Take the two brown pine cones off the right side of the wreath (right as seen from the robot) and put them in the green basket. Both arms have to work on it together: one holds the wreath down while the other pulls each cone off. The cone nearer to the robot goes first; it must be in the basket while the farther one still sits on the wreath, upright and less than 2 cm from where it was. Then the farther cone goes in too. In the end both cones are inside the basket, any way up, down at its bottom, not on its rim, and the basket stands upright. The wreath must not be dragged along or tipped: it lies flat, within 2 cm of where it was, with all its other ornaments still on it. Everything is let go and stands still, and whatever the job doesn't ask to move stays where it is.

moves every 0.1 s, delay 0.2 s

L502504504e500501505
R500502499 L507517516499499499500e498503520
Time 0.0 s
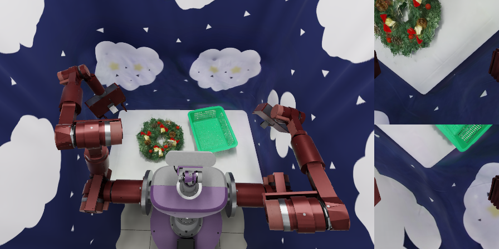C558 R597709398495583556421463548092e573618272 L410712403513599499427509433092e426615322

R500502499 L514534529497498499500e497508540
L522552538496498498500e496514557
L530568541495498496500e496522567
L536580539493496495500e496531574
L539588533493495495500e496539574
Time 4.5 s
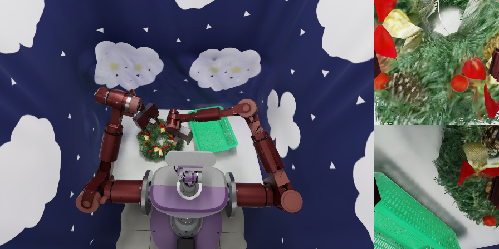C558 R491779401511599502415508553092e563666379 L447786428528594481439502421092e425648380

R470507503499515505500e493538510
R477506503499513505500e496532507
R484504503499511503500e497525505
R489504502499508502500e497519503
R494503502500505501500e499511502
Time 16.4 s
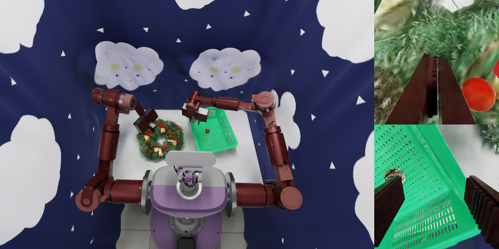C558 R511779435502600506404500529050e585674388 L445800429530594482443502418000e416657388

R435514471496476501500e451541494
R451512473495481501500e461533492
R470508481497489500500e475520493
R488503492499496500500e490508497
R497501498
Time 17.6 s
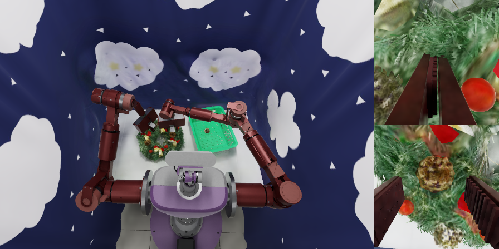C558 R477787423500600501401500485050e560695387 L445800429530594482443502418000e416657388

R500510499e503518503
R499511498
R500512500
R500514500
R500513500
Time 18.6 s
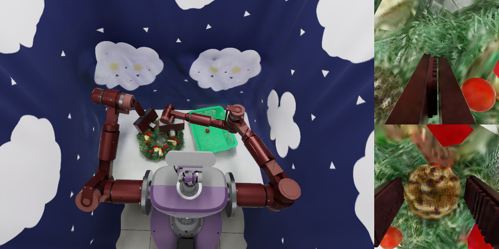C558 R477798423499600500401500485050e560707388 L445800429530594482443502418000e416657388

R500500500500500500464
R500500500500500500464
R500500500500500500464
R500498500
R500496500
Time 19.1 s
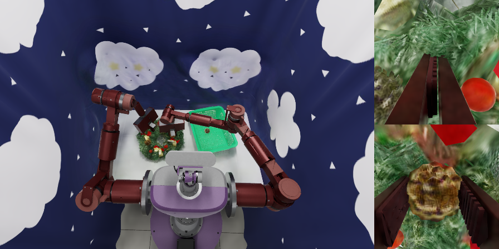C558 R477798423500600501401500485037e560707388 L445800429530594482443502418000e416657388

R500493500
R500491500e502505501
R500490500e502506501
R500491500
R500489501
R500487500
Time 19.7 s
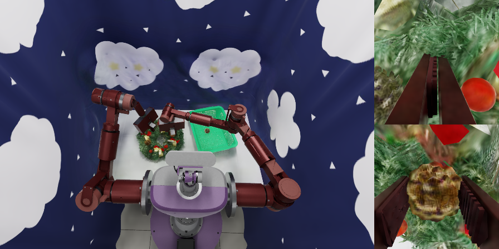C558 R477794423500600501401500485037e561708388 L445800429530594482443502418000e416657388

R500487500
R500487500
R500487501e501502500 L500495501
R500487501e501503500 L499489502
R500494500 L499492501
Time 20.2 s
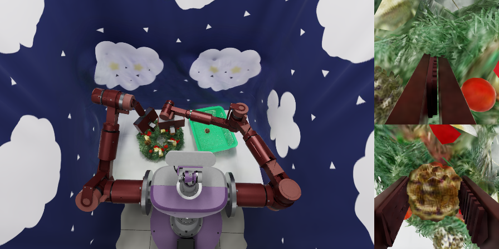C558 R477787423500600501401500485037e561705388 L445800429530594482443502418000e416657388

R500493500 L499492501
R500489500 L499488501
R500492500 L500491501
R503492500 L500491501
R506490501 L499488501
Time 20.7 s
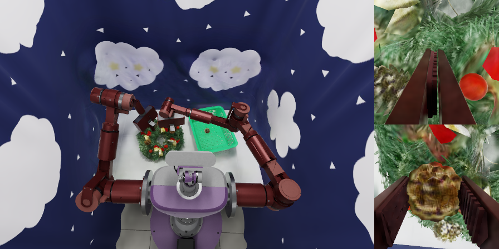C558 R477783423500600501401500485037e561705388 L445795430530594483443503418000e417654386

R504493502 L499492501
R504492501 L500492501
R506489501e507502503 L500488501
R505492501e505504502 L499491501
R504493501 L499491501500500500536
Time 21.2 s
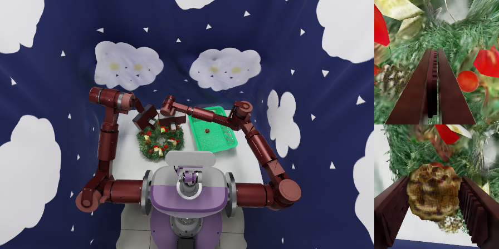C558 R479778423500600501401500484037e563703389 L445791430530594482443503418000e417651385

R506490501 L499488501500500500536
R504493501 L500491501500500500520
R501497501 L500497500
hold
hold
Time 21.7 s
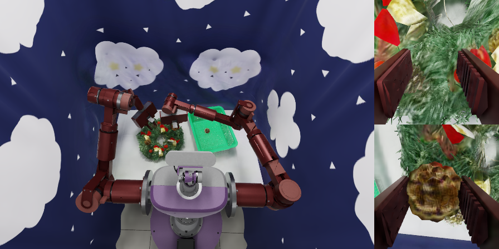C558 R482775424500600501401500485037e566702390 L445786431530594482443503418037e417649382

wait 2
R500500500500499501490e503497501
R501500501502496502490e508488502
R504500501503492502490e515475503
R510501501504489503490e521462502
R519503501503489503490e527452500
R532506501502491502490e530445495
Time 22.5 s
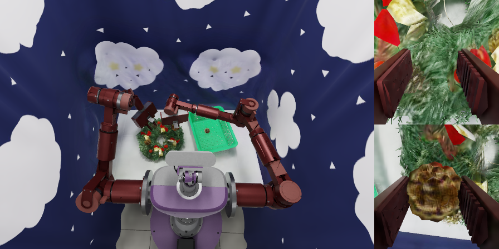C558 R482775423497600503403498476037e570694390 L445786431530594482443503418037e417649382

R545507502501494502490e533441490
R555506504500498502490e534440485
R561503507499503503490e532443480
R562500509500507503490e529449477
R556497510500508503490e525457477
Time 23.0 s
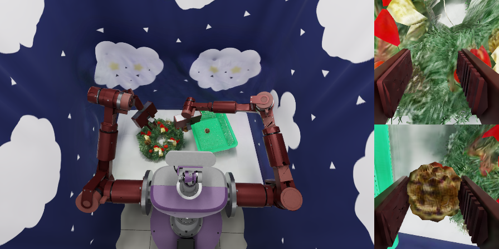C558 R503778423491600504406494465037e585668385 L445786431530594482443503418037e417649382

R545495508501507503490e518468481
R527495506501506502490e512480487
R511497503e505492495
hold
hold
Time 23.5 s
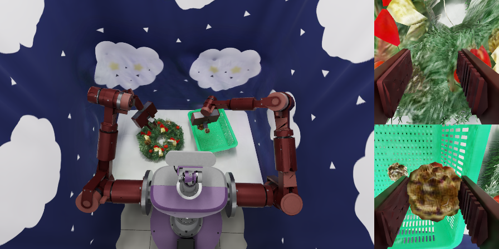C558 R525777426488599506404490476037e595651377 L445786431530594482443503418037e417649382

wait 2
R515532496496500501490e504515511
R544591485489501500490e508543529
R554604477488502499490e508551531
R529555484493501499490e504528516
R506512495
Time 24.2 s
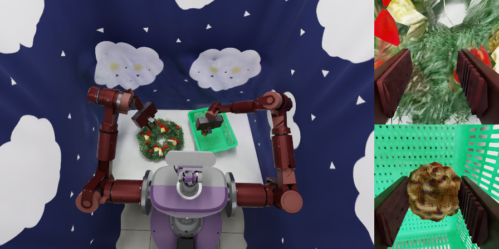C558 R536799422487599497403487477037e597658382 L445786431530594482443503418037e417649382

hold
hold
hold
R500500500500500500514
R500500500500500500514
R500500500500500500510
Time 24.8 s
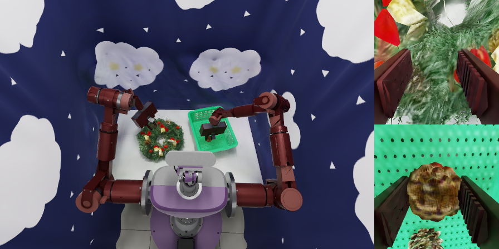C558 R540808420488599494403486478038e598665385 L445786431530594482443503418037e417649382

hold
hold
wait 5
R497478503e501486493
R489428505501501499500e504458476
R483392500e507440460
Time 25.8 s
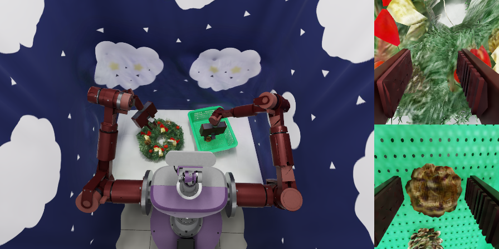C558 R540806419488599493403487478051e598663384 L445786431530594482443503418037e417649382

R485408494e507451463
R494457496e503478482
R499491499
hold
hold
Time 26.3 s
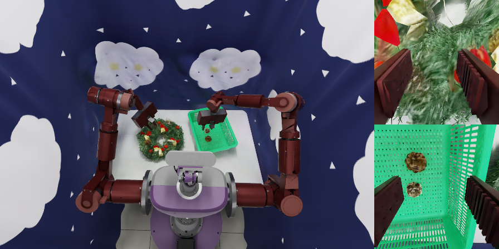C558 R534771419488599495403487479051e599645372 L445786431530594482443503418037e417649382

hold
hold
hold
hold
hold
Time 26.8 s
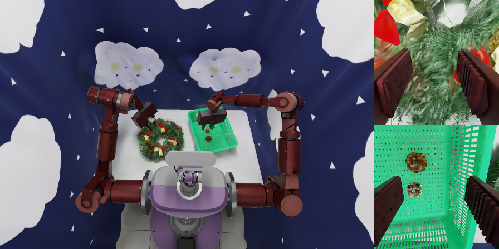C558 R534771419488599495403487479051e599645372 L445786431530594482443503418037e417649382

hold
hold
hold
hold
hold
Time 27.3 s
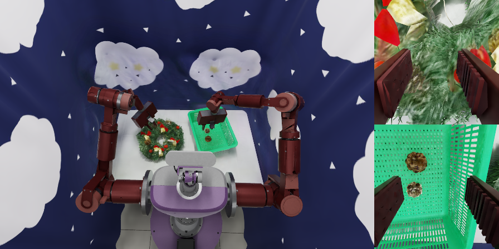C558 R534771419488599495403487479051e599645372 L445786431530594482443503418037e417649382

hold
hold
hold
hold
hold
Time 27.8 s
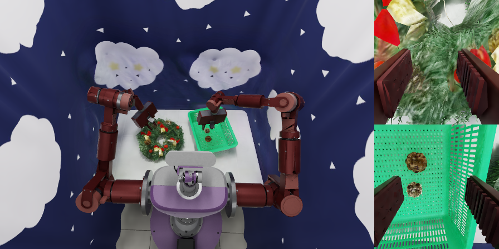C558 R534771419488599495403487479051e599645372 L445786431530594482443503418037e417649382

done
